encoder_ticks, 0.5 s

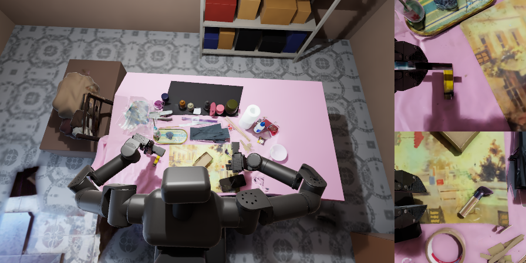R joints -49 -76 86 -127 -130 29 -61, 237 -259 75, 1 0 -100, 3 -100 0, 23. L joints -12 58 -40 -121 -42 24 -83, 319 267 75, 0 0 -100, -92 39 0, 14. Camera 45 -43 1295, 33 2 -94, 6 -100 0
1486,1187,3029,601,568,2374,1353,23,1916,2712,1593,666,1570,2318,1100,14

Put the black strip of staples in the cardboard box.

1625,1089,3092,420,551,1913,1347,23,1773,2582,1433,708,1489,1998,1038,0
